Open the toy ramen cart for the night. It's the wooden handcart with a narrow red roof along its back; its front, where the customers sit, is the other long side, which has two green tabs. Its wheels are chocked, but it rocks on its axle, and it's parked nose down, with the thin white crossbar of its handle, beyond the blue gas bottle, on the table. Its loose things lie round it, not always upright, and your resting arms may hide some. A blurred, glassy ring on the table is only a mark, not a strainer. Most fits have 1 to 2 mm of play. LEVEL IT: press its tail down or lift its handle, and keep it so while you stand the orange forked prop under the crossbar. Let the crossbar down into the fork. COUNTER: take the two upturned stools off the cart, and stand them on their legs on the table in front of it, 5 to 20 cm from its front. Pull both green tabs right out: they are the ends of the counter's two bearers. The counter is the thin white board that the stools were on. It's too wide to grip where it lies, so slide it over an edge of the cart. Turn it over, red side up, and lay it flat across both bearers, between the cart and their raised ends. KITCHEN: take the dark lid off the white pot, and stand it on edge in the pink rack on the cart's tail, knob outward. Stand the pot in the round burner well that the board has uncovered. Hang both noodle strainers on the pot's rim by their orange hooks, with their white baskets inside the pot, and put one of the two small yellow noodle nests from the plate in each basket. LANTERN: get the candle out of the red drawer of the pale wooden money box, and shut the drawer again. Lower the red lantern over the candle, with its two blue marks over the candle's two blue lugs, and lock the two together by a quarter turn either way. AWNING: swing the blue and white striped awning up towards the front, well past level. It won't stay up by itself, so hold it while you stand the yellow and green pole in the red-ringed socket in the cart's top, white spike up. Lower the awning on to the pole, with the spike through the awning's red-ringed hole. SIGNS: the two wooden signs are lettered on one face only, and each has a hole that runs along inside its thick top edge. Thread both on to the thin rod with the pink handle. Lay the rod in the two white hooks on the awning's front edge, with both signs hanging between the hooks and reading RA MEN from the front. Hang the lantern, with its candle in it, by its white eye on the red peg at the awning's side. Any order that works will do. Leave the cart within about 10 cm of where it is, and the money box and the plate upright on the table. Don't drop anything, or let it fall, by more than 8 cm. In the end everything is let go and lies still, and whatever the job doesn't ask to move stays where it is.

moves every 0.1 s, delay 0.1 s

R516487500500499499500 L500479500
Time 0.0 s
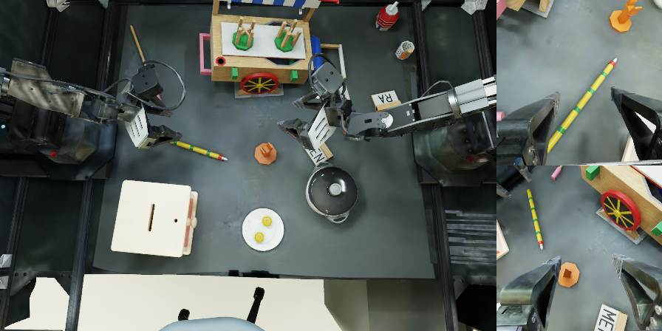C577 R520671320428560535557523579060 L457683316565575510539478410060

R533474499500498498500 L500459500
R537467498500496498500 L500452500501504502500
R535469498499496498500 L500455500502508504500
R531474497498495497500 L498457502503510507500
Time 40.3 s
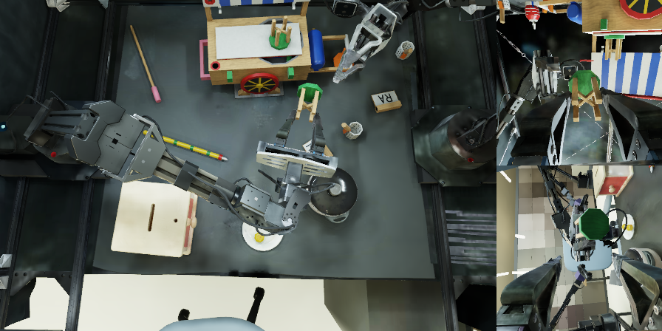C577 R544649333430507429505600505059 L529654315523516596403502523033

R494502489490500499500 L510489486510501495490
R494501490495499500500 L506490491506501496490
R494501491 L503490495503501497490
R493501490 L502490498501501497490
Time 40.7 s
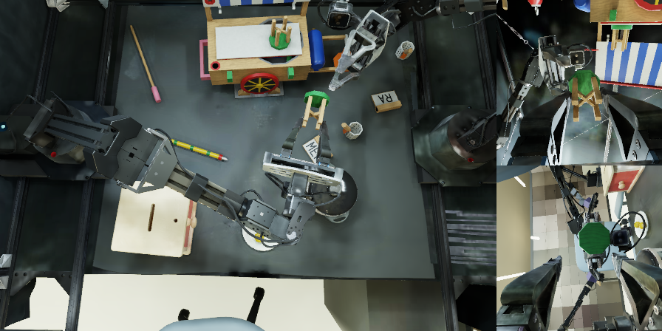C577 R541649329430500428506600495059 L531654311524506597403503524033

R493502492 L501489498
R493502492 L501489498
R494502491 L501490498
R495502493 L501491498
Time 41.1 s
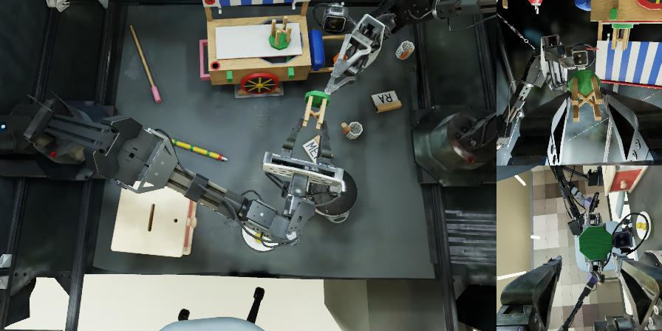C577 R539649327430500428506600495059 L531654311524505597403503524033

R497501495 L501492498
R499501497 L500494499
R500501498 L500495500
R500501497 L500496500
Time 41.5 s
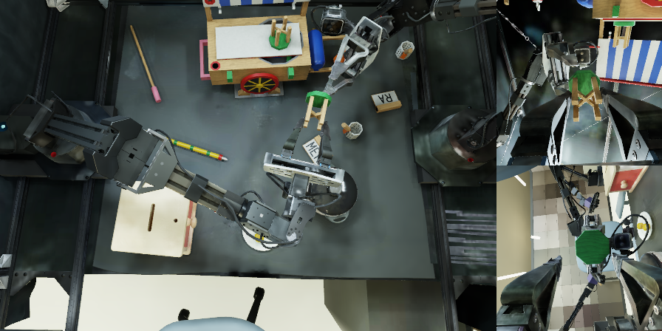C577 R538650326430500428506600494059 L532653311525505597403504525033

R499501498 L500496500
L500497500
L500498500
hold
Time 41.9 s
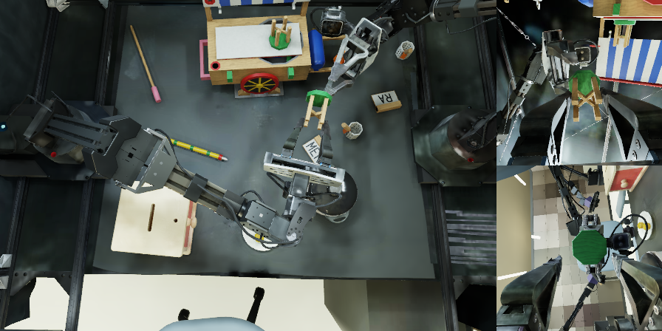C577 R538650326431500428506600494059 L532652311525505597403504525033

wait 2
R500502498499500501500
R501504498498501502500
R499503496
R497501495
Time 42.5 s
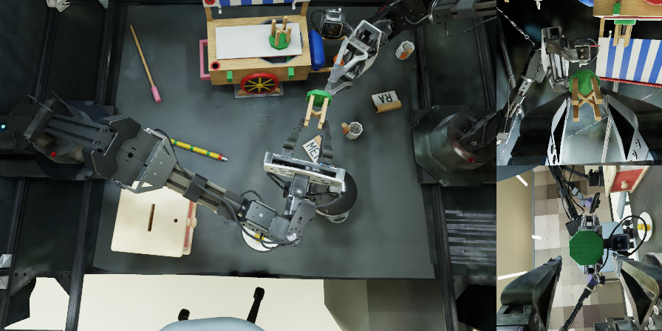C577 R538651325430499429505600494059 L532652311525505597403505525033

R497499496
R498500498
hold
hold
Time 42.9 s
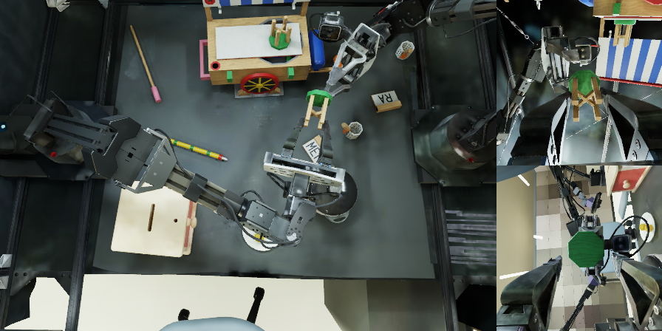C577 R537651324430498429504600493059 L532652311525505597403505525033

hold
R496499496
R493499493
R492499491
R495499494
R496499495
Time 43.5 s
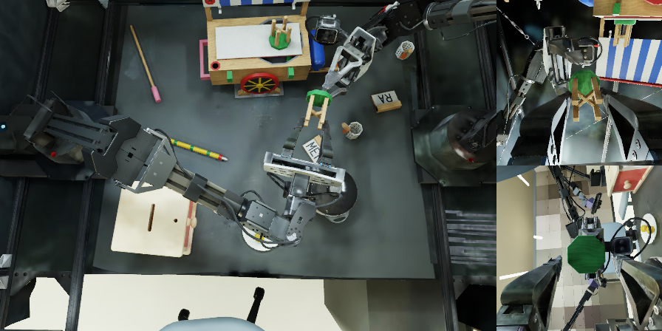C577 R535651322430498429504600493059 L532652311525505597403505525033

R496499495
R495499494
R494498493
R495498494
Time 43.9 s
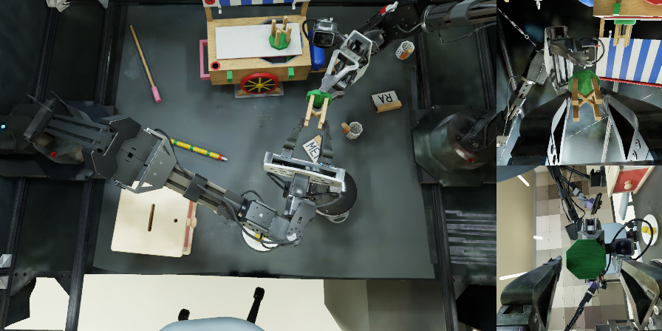C577 R533651320430498429504600493059 L532652311525505597403505525033

R497498497
R499498499
hold
hold
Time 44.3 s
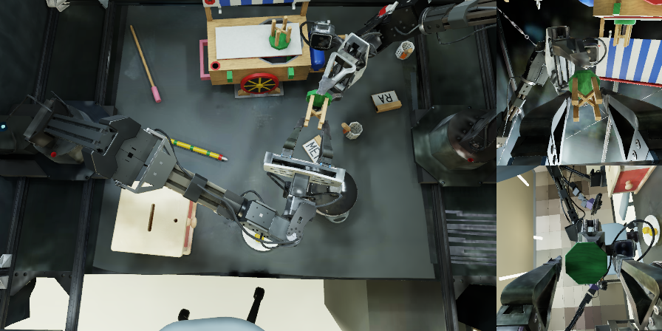C577 R532651319430498429505600492059 L532652311525505597403505525033

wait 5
R500499500500500500478
R500499500500500500478
R500499500500500500488
R500500500500500500491
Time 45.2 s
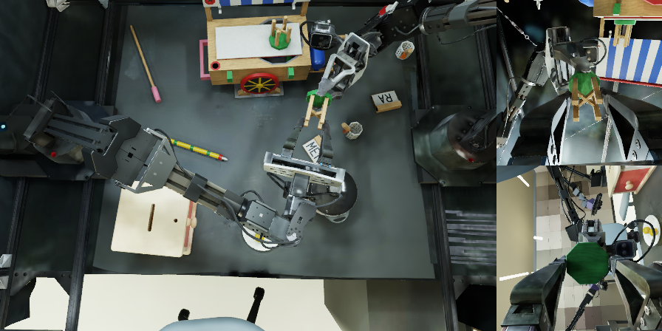C577 R532651319430498429505600492047 L532652311525505597403505525033

R500500500500500500491
R500500500500500500491
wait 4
L500500500500500500514
L500501500500500500514
L500500500500500500510
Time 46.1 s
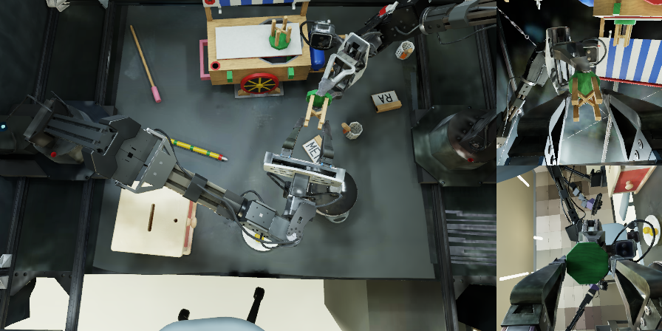C577 R532651319430498429505600492047 L532652311525505597403505525040

hold
hold
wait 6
L497500488
L494499475
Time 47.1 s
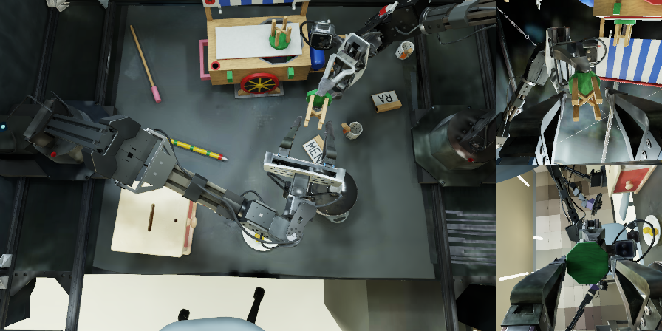C577 R532651319430498429505600492047 L532651310525505597403505525046

L492500466
L492504462
L488494476
L484481491
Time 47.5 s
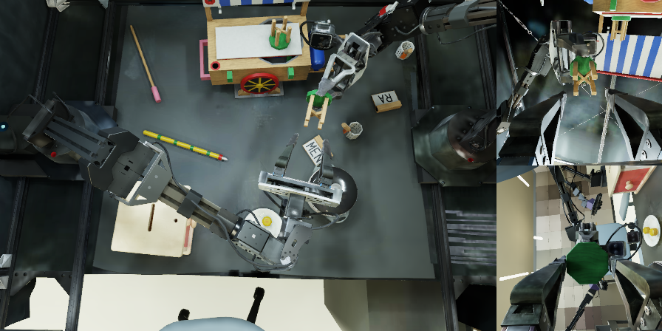C577 R532651319430498429505600492047 L528649298526505596404506526046

L482470501
R496502500505499500490 L481463504
R492504500511498499490 L480464503
R489504500514497500490 L480465501
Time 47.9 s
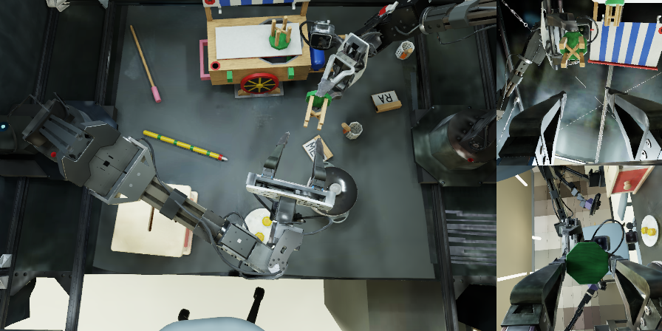C577 R531652319431502428506600497047 L522637298525505597403506525046

R488504501515498500490 L479465500
R488504501515498500490 L480465500
R488505501516498500490 L480465500
R485506501518497500490 L487479501
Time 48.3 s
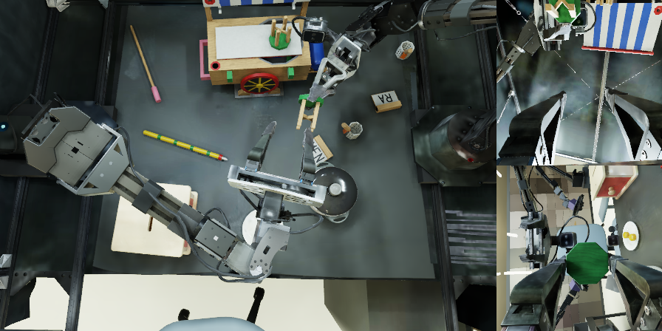C577 R528653319433516428507599515047 L515623298525505597403506525046

R483508501521497500490 L494492501
R482509502522496500490 L499502501
R481510502523496500490 L500504501
R481511503523497500490 L500504501
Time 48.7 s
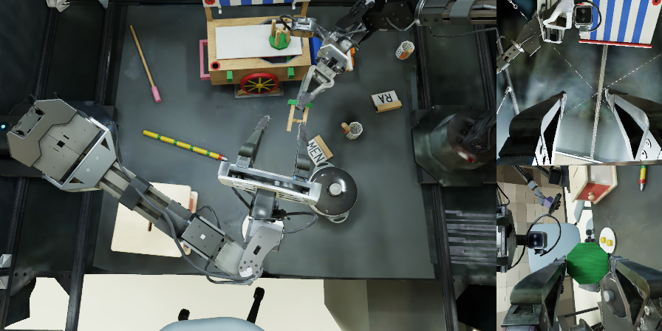C577 R522657318437535431507591540047 L514620298525505597403507525046

R481511503523497500490 L500504501
R480512503523497500490 L500503500
R480512503523497501490
R480513503523497501490
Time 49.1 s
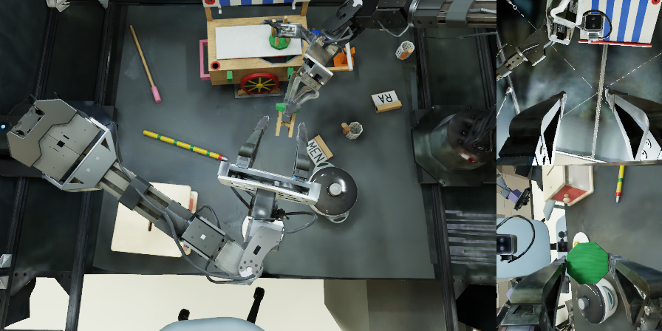C577 R517663318441554440506577563047 L514621298525505597403506525046

R480513504523497500490
R479514505523497500490
R479517504523497500490
R479520504523497500490
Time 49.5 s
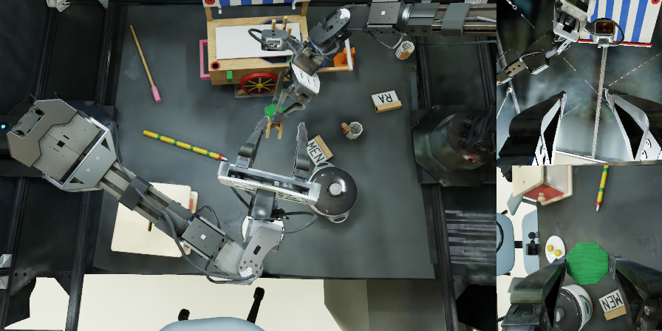C577 R512667318444567452503560580047 L514621298525505597403505525046

R479521504523497500490
R479522505523497500490
R478522506523497500490
R478523505523497500490
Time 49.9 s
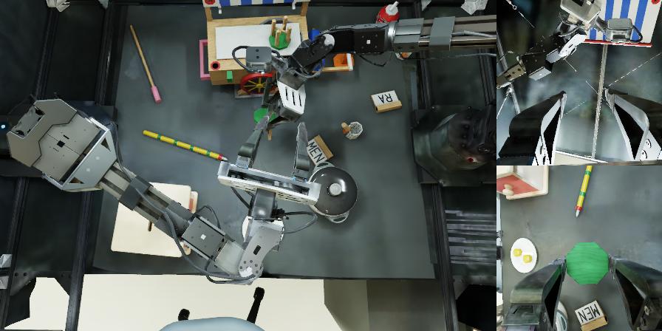C577 R506674318447579470500536593047 L514621298525505597403505525046

R478522505523496500490
R478522505522496501490
R480520505520497501490
R483515505516498501490
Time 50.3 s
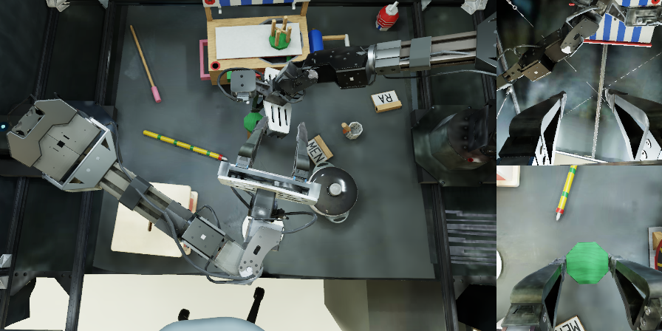C577 R500684318450586491496508600047 L514621298525505597403505525046

R487512504510498502490
R490510504505499502490
R493510504
R494509503
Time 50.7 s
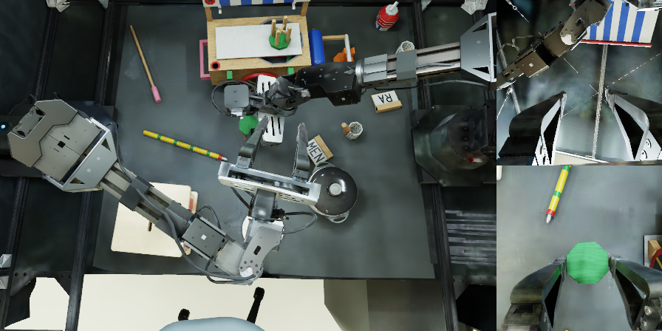C577 R498688319450586497494500600047 L514621298525505597403505525046

R495505502
R496506502
R497508501
R498510501
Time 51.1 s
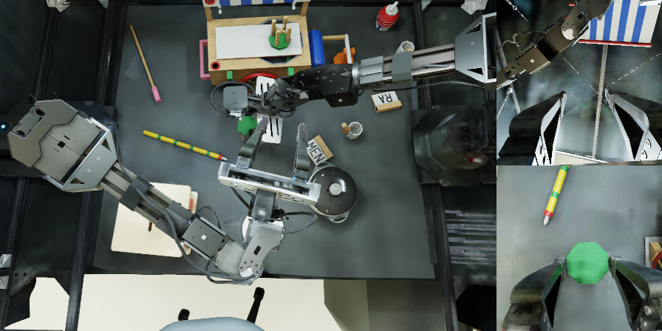C577 R497690319449586497494500600047 L514621298525505597403505525046

R498509501
R498507501
R498504501
R498503501
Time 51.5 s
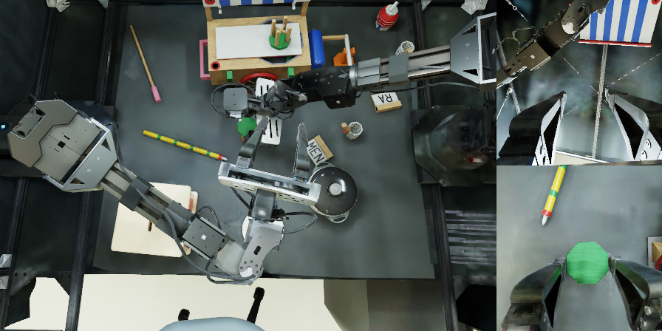C577 R497691319449586497495500600047 L514621298525505597403505525046

R498503501
R498503501
R499501501
hold
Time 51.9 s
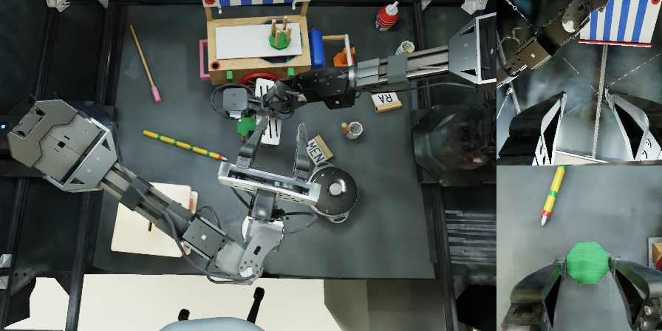C577 R497692319449586497495500600047 L514621298525505597403505525046

hold
hold
R500500500500500500514
R500501500500500500514
R500501500500500500510
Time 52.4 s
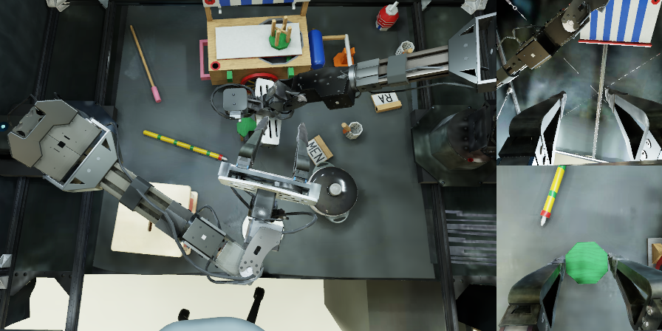C577 R497692319449586498495500600054 L514621298525505597403505525046

hold
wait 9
R505489501
R511480501
R515471502
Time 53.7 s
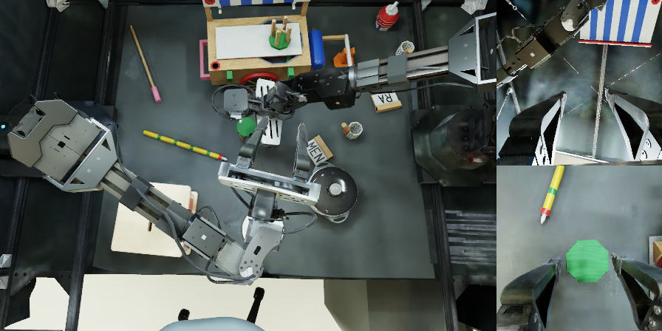C577 R499691319450587497494500600059 L514621298525505597403505525046

R515466503
R513470512500508501500
R511474520500516501500
R510476526501520501500
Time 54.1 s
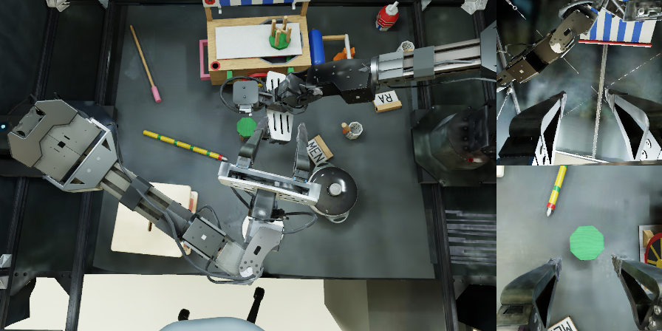C577 R503683319449586499499500600059 L514621298525505597403505525046

R510476528501521501500
R509476528502521501500
R510476528502521500500
R510476529502520500500
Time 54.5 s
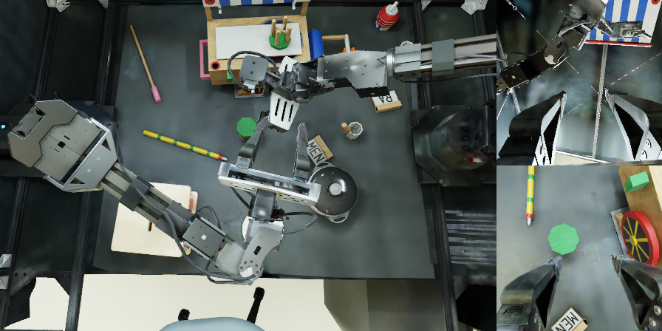C577 R507676328453587514528500596059 L514621298525505597403505525046

R508473529502520501500
R507472529502521502500
R507472528502521502500
R506471529502521502500
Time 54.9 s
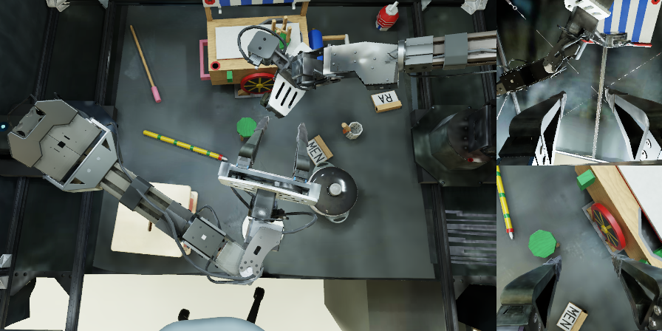C577 R511670336459587525552499586059 L514621298525505597403505525046

R507471529502521502500
R508472529502521502500
R508472529501522502500
R508471529502522502500
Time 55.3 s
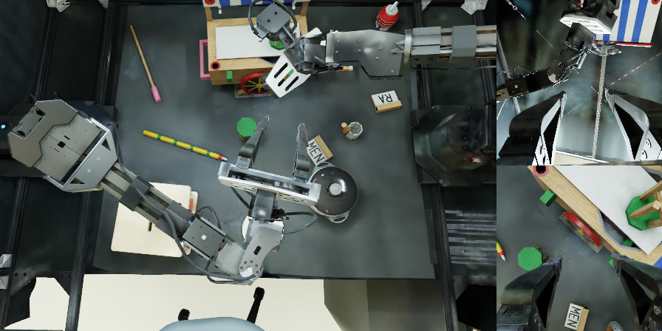C577 R514664343467587535572499570059 L514621298525505597403505525046

R508472529502522502500
R508472528502521502500
R509473529502521501500
R510475529502522500500
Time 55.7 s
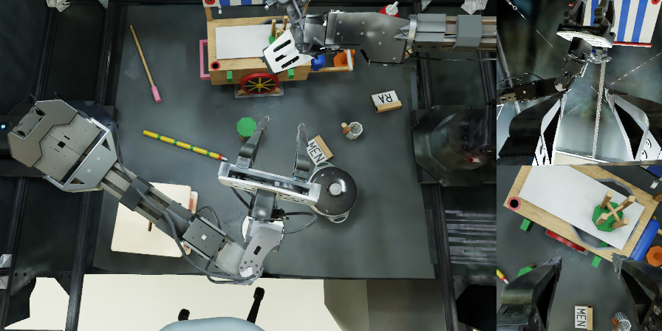C577 R517657350475587542585499552059 L514621298525505597403505525046

R510478529501522500500
R506488523501515500500
R502496517502507500500
R499502511502503501500
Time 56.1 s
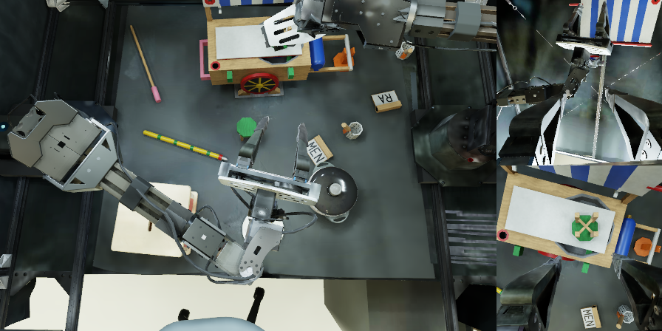C577 R520652357485587547594499533059 L514621298525505597403505525046

R498503510
R499503509
R501503508
R501501507
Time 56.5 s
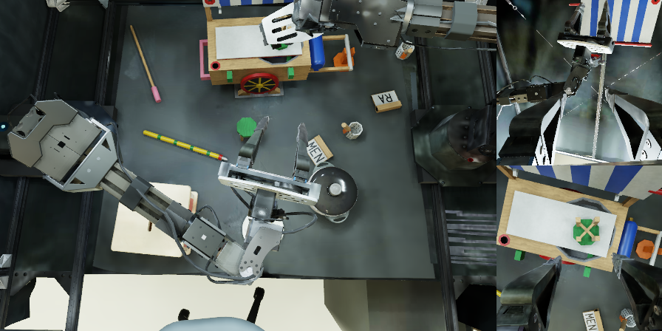C577 R519652358484586547594500533059 L514621298525505597403505525046

R502500507
R502501507
R501500505
R501500503
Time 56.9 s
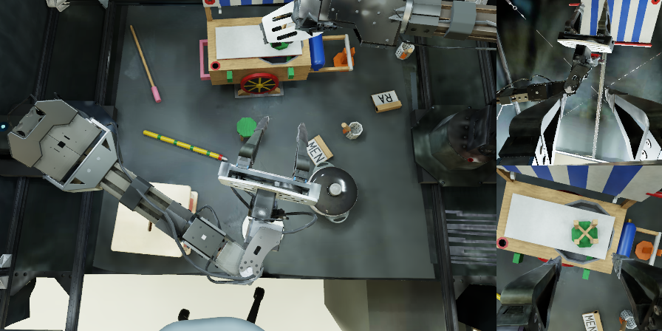C577 R520652359484586548595500532059 L514621298525505597403505525046

hold
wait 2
R498507505
R498512509
R497512508
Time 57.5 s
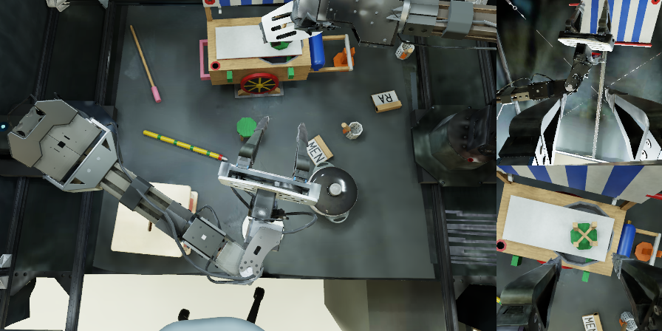C577 R519654361485586549595499531059 L514621298525505597403505525046

R498512507
R498511505
R498510505
R499509504
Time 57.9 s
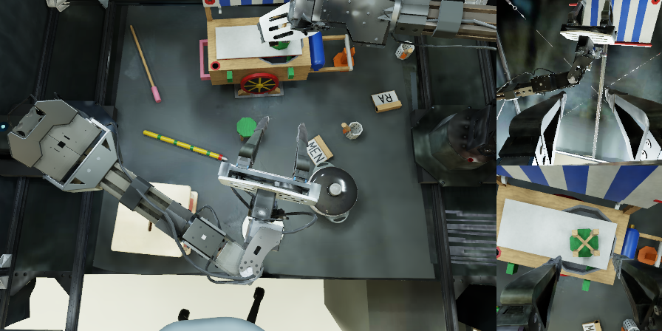C577 R519658363485586549595499531059 L514621298525505597403505525046

R499508503
R499508503
R498508504
R499506503
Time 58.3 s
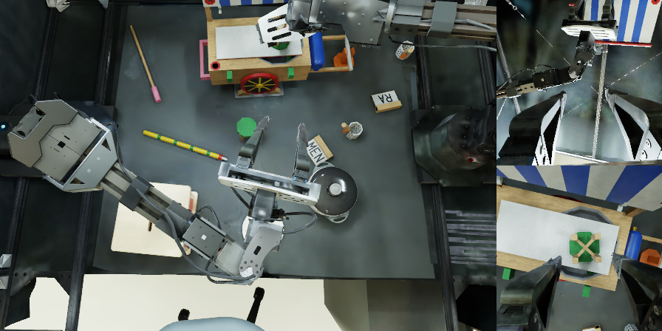C577 R518661365485586549595499531059 L514621298525505597403505525046

R500503501
hold
hold
hold
R500501500500500500464
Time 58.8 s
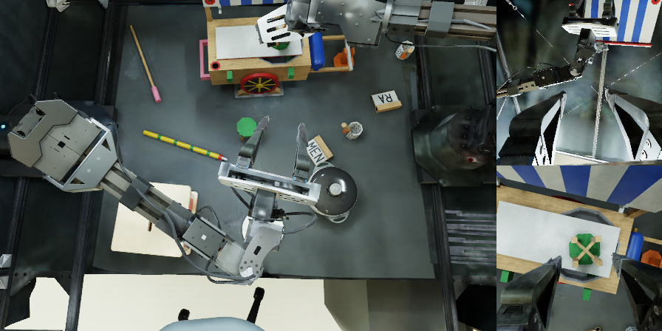C577 R518662365485586549595499531059 L514621298525505597403505525046

R500501500500500500464
R500500500500500500477
R500500500500500500490
R500500500500500500491
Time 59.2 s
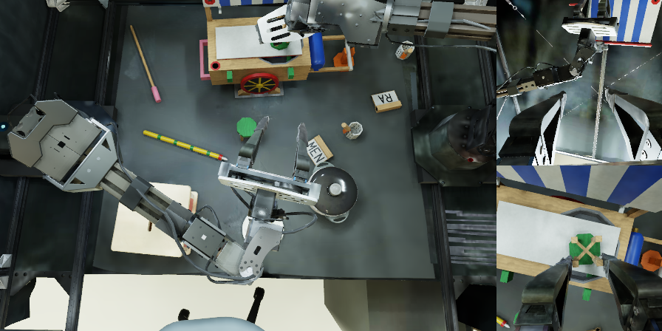C577 R518662365485586549595499531033 L514621298525505597403505525046

R500500500500500500491
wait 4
R500485500 L501510499499503494513
R500470500 L502522497499507488513
R499472500 L501517497499506491507
R500479486493499504490 L500515496499507490500
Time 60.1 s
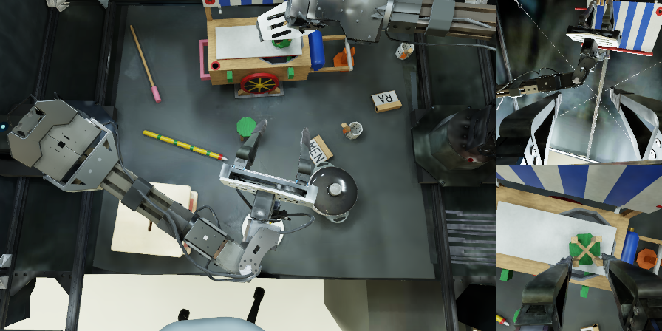C577 R518658365487587548595497531033 L515628298530503595405513529058

R502484471486498506490 L499517496498508485500
R504484463482498507490 L500522495498510483500
R505487460480498507490 L500524494498510483500
R506490459479498507490 L501524493498511483500
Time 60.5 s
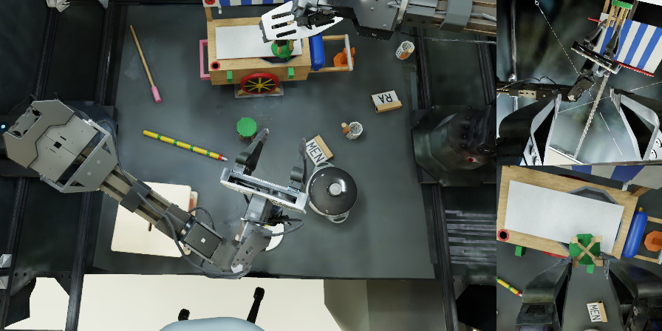C577 R519655354481593530594509532033 L515636297539498592413532538058

R507490459479498507490 L501524493498511483500
R507491458480498506490 L501526493498510483500
R506490458480498506490 L502530494499510484500
R506491457480497506490 L502531494499510484500
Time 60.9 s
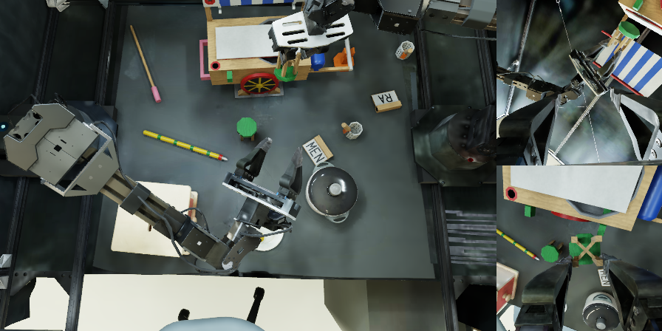C577 R522654341475597506593522529033 L516645295549492587428552546058

R506491458479498507490 L501532493499510484500
R506491457479498507490 L501531492499510484500
R506491458479498507490 L501531493500510484500
R505491458479497507490 L500521495501507490500
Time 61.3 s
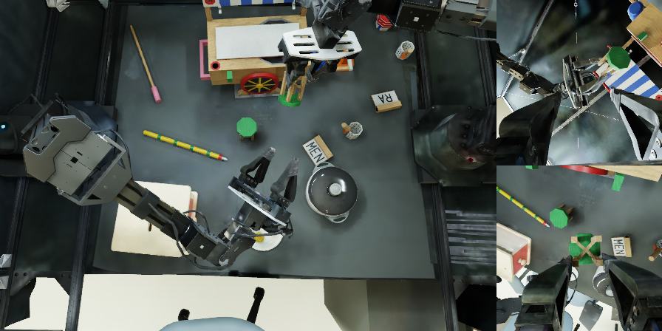C577 R524653329470594485591533525033 L517655294556484582444565551058

R505491459480498507490 L499510497501503496500
R503492472486499505490 L498502498
R502492476488499505490 L498501499
R502493476489498505490 L497501499
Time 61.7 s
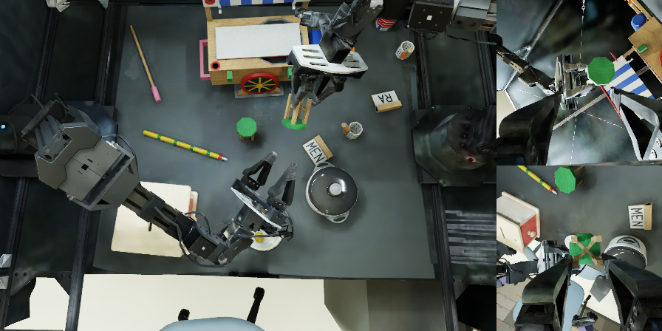C577 R526652317465587466589542518033 L517659293558480579450568554058

R502493477489498504490 L497500499
R501493480490498504490 L498501499
R501494486494499503490 L501500502
R500494492497499503490 L503499505
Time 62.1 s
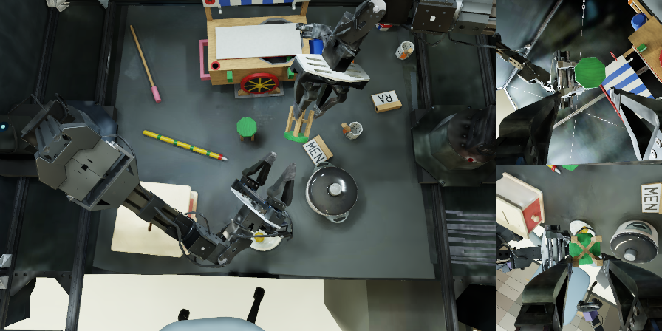C577 R526652311463582456587547513033 L517659293558480579450568554058

R500494495499499502490 L505499508
R499495496 L506498509
R499495496 L506498512
R499495496 L506497513
